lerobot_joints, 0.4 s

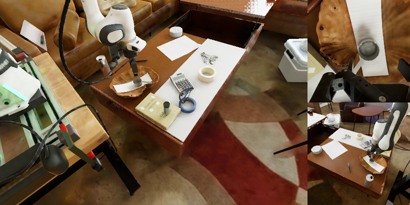R joints 6 60 0 -121 8 180 22, 476 43 112, -2 2 -100, 42 91 1, 82. Camera 149 -591 699, 35 51 -79, 76 -65 -9
{"j1.pos": 6.0, "j2.pos": 59.8, "j3.pos": 0.3, "j4.pos": -121.0, "j5.pos": 7.9, "j6.pos": 180.5, "j7.pos": 21.8, "grip.pos": 94}

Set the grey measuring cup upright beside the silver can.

{"j1.pos": 6.9, "j2.pos": 61.2, "j3.pos": -0.6, "j4.pos": -119.7, "j5.pos": 8.2, "j6.pos": 181.1, "j7.pos": 22.4, "grip.pos": 94}
